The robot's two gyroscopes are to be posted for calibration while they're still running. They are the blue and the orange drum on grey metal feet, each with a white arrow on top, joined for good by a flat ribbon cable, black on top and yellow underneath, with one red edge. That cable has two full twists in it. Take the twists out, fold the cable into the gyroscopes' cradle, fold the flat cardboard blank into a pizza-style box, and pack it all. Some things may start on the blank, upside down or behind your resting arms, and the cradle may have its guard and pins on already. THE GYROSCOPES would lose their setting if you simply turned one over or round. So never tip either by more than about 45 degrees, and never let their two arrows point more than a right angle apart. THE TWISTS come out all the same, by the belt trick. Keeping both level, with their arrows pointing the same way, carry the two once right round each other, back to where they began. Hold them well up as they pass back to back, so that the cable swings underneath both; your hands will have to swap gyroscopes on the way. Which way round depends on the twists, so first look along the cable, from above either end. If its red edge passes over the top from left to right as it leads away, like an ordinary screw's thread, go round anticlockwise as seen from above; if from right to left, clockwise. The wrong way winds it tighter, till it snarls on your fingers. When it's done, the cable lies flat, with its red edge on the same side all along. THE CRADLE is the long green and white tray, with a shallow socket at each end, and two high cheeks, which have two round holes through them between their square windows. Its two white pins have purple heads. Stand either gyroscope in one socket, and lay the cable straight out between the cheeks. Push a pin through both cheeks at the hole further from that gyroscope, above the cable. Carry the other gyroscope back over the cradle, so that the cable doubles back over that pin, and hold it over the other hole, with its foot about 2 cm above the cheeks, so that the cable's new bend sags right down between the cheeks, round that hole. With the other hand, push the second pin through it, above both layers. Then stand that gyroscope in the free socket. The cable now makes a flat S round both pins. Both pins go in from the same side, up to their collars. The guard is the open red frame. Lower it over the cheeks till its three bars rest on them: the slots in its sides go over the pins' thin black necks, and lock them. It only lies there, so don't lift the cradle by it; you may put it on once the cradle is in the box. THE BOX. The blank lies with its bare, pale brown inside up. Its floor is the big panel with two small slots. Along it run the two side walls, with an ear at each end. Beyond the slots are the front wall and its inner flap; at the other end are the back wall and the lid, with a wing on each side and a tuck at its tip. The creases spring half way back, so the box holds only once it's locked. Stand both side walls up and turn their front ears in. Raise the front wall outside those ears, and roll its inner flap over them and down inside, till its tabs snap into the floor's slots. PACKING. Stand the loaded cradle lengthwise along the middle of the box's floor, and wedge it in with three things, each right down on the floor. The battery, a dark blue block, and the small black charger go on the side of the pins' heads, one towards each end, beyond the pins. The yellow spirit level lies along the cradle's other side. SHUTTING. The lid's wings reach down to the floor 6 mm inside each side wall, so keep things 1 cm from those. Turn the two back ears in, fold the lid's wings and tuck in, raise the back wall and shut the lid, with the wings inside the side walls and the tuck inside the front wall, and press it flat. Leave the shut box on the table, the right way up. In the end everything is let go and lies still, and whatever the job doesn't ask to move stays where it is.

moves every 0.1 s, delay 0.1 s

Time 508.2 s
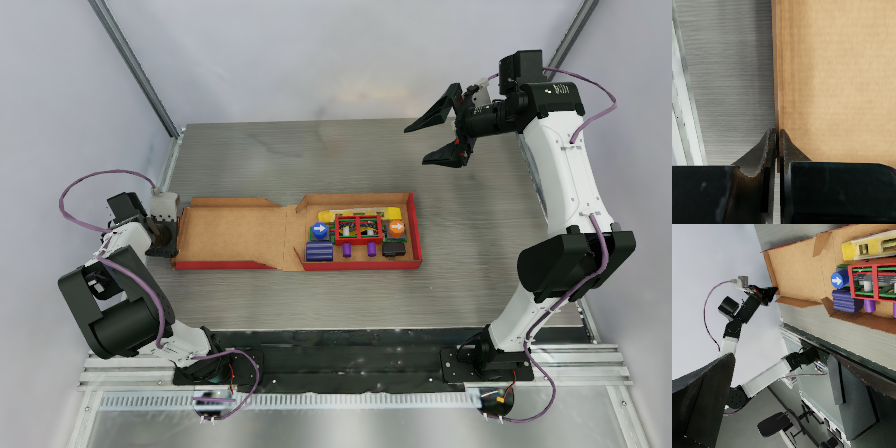C560 R543631372426557535550582473075 L393701350489585552599515498003

R497499500 L504454512519506524500
R496499500 L506454512519507524500
R496499500 L507453513519507525500
R496498500 L510451513519508525500
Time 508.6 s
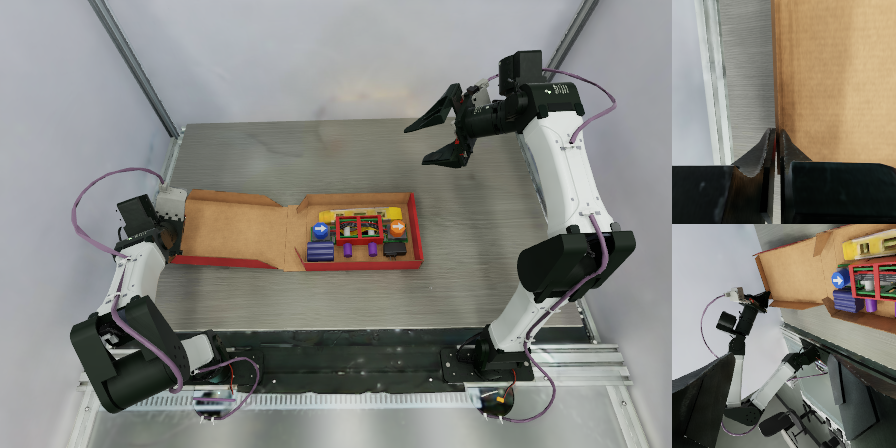C560 R543631372426557535550582472075 L396689350475572564594535497003

R496498500 L512449513519509525500
R496498501 L516447513518510525500
R496498500 L520445513518511524500
R496498500 L515456512515509519500
